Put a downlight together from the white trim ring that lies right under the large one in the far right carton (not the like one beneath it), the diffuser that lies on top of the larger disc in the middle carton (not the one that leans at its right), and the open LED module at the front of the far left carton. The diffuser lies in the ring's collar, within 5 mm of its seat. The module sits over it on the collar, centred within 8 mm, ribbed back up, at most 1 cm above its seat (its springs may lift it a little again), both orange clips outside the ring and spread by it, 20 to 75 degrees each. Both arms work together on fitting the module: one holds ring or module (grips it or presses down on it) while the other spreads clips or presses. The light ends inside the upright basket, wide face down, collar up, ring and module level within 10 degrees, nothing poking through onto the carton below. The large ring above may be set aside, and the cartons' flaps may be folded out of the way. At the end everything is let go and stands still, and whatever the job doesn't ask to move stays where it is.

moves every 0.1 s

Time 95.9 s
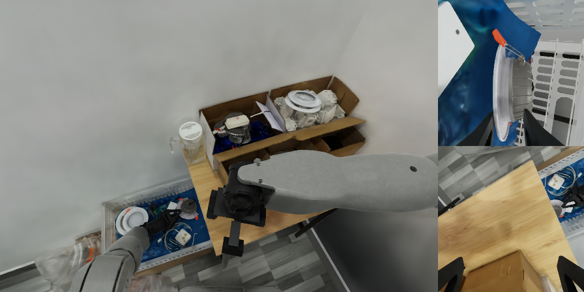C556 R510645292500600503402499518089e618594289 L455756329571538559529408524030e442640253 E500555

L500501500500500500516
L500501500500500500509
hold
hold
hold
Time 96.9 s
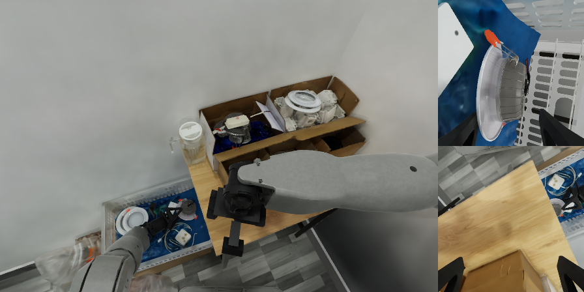C556 R510645292500600503402499518089e618594289 L455756330571538559530408524056e442640253 E500555

hold
L500501500500500500516
L500501500500500500516
L500501500500500500509
hold
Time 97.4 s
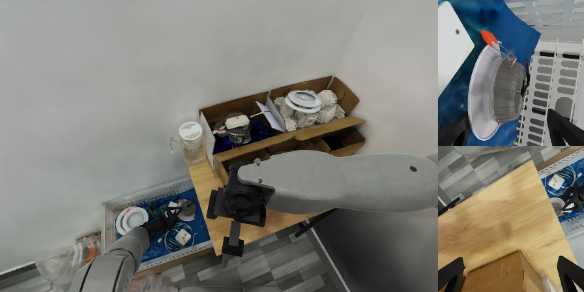C556 R510645292500600503402499518089e618594289 L455756329571538559529408524070e442640253 E500555

hold
hold
L500501500500500500506
L500501501500500500506
hold
hold
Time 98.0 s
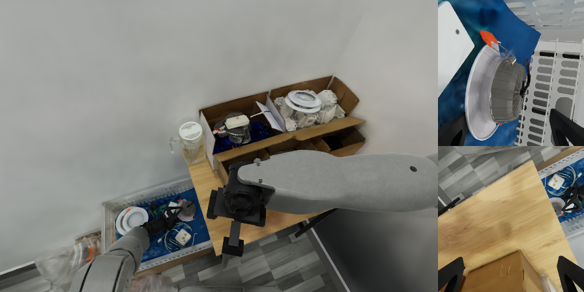C556 R510645292500600503402499518089e618594289 L455756329571538559529408524075e442641252 E500555

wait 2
L497501498
L495501496
L491501492
L489502490
L486503487
L486504487
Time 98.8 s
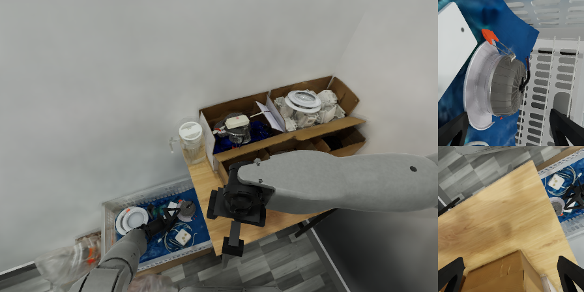C556 R510645292500600503402499518089e618594289 L452756327572537559529407523075e440643244 E500555

L492501491499500501493
L496496497498500501494
L499483498497500503466
L499478494495500506471
L499470493495501507460e498511431
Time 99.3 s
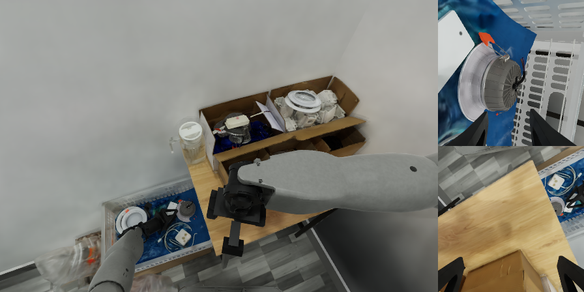C556 R510645292500600503402499518089e618594289 L450751327569544557534410528033e438647228 E500555

L500465492494501507472e501508437
L500473494496501505484e501505457
L501484495e501503476
L503498495
L503504496
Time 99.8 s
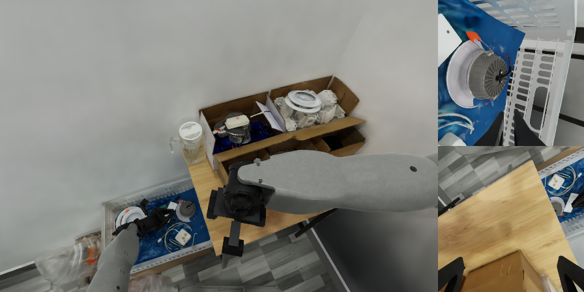C556 R510645292500600503402499518089e618594289 L449742326567550555539413531009e438648214 E500555

L502502498
L501502498
L500503498
L500502499
hold
L509507507499500501500
L518513513497500503500
L526515519497500503500
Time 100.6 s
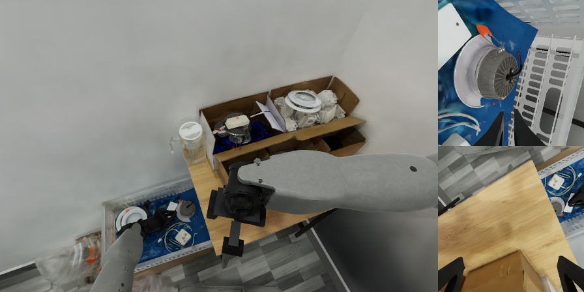C556 R510645292500600503402499518089e618594289 L453747326565555553542416535009e440649217 E500555

L528509524499500502500
L517505519
L510508513499499502490
L507512510499499502490e498499515
L505512507e496499513
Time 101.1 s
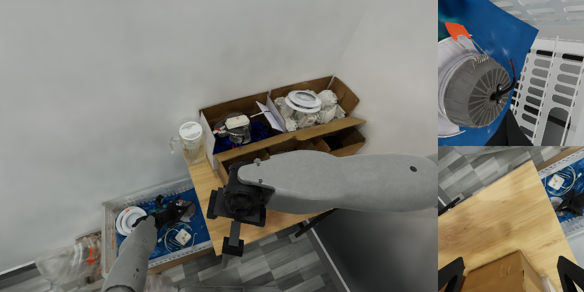C556 R510645292500600503402499518089e618594289 L463752332564557552543418537000e445649225 E500555

L501510505
L494508507
L496508505
L498508503
L498508502
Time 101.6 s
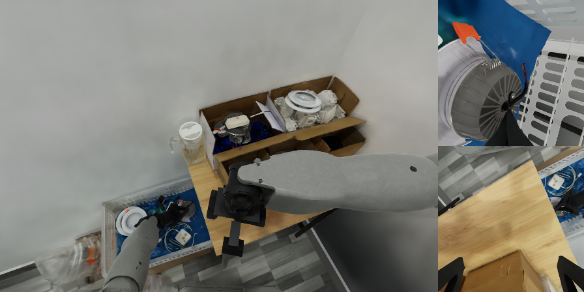C556 R510645292500600503402499518089e618594289 L463756333564557552543418537000e445648231 E500555

L498505503
L498505503
L498506503
L498505503
L498502503
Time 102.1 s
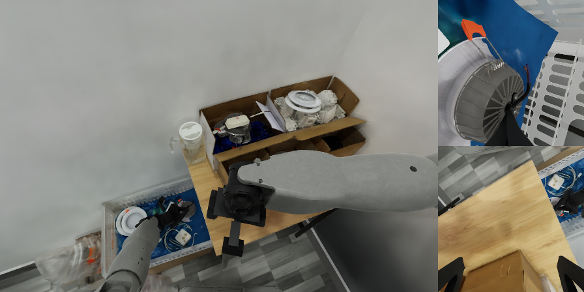C556 R510645292500600503402499518089e618594289 L463758334564556552543417537000e445647234 E500555

L499501502
L499501501
L498501501
L498501501
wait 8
L499492500
L499483500
L493474492500500499532
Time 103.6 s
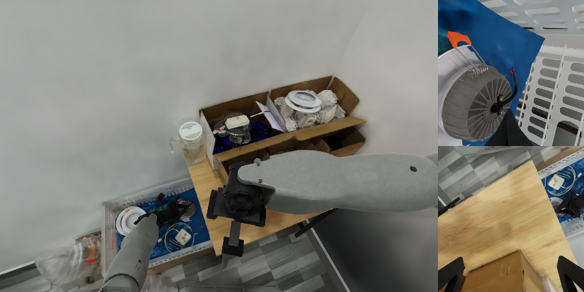C556 R510645292500600503402499518089e618594289 L462753336563558552545418536003e444648229 E500555

L487475482499500499532
L480475475499500499540
L477475474499500499540
L487485482500500499533e484500472
L498496492500500499516e489499488
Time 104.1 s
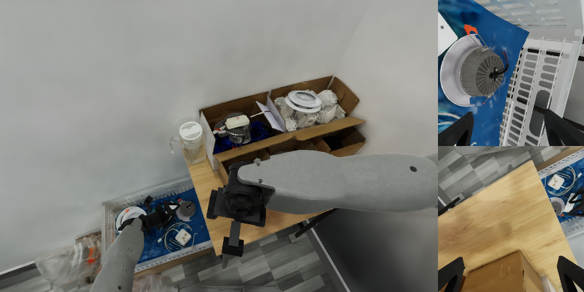C556 R510645292500600503402499518089e618594289 L453742327563558552545419537067e439649212 E500555

L502502497
L502499501
L503499501
L503499501
L503499501
hold
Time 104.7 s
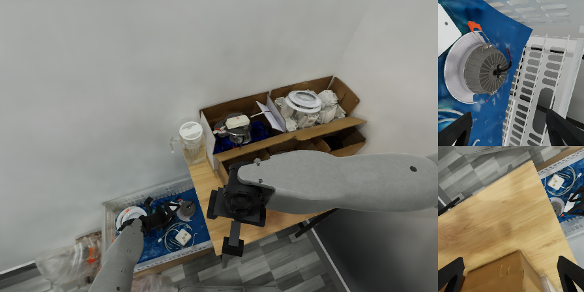C556 R510645292500600503402499518089e618594289 L453743327563559551545419537068e437648212 E500555

hold
hold
hold
hold
hold
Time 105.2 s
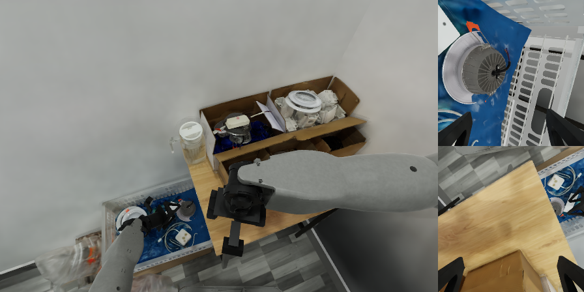C556 R510645292500600503402499518089e618594289 L453742327563558551545419537068e438648212 E500555

hold
hold
hold
hold
hold
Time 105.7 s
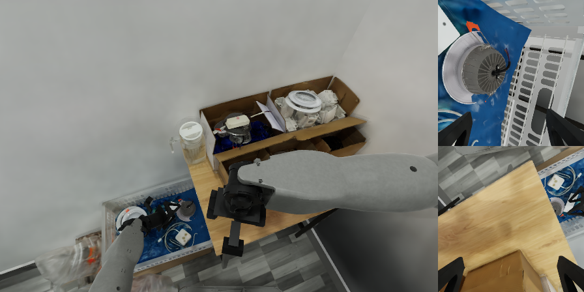C556 R510645292500600503402499518089e618594289 L453742327563558551545419537068e438648212 E500555

hold
hold
hold
hold
hold
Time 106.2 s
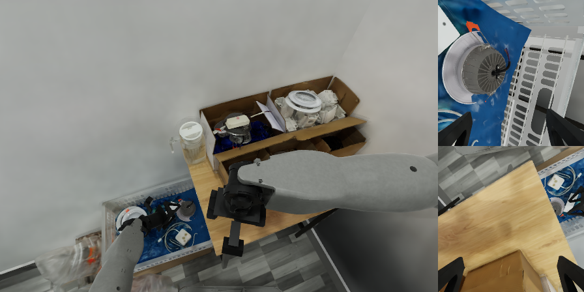C556 R510645292500600503402499518089e618594289 L453742327563558551545419537068e438648212 E500555

done
